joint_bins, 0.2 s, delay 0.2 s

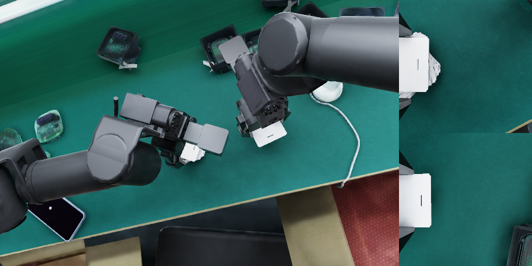R joints 91 -139 -64 -99 -135 47 -46, 367 -165 60, 0 0 -100, 45 -89 0, 65. L joints -38 21 -78 -107 -58 62 -97, 324 14 38, -1 -1 -100, -96 27 1, 76. Camera 156 -200 730, 27 25 -93, 7 -97 -24

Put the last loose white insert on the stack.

128 128 128 128 128 128 128 137 118 149 143 117 144 110 124 186
